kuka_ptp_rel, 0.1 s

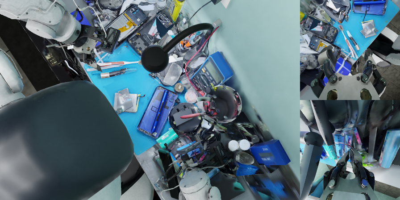R joints -64 -27 36 -122 4 48 37, 290 -169 23, 20 32 -93, -10 -93 -34, 2. L joints 92 16 -55 -135 27 -4 -10, 263 252 130, 33 -47 -82, -82 -58 0, 90. Camera 190 -96 1269, 9 13 -99, 82 -58 0

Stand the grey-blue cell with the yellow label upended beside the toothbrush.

R: PTP_REL {A1 0.83, A2 -0.81, A3 -0.20, A4 0.25, A5 0.08, A6 2.21, A7 1.21}
R: GRIP(24.3)
L: GRIP(89.9)
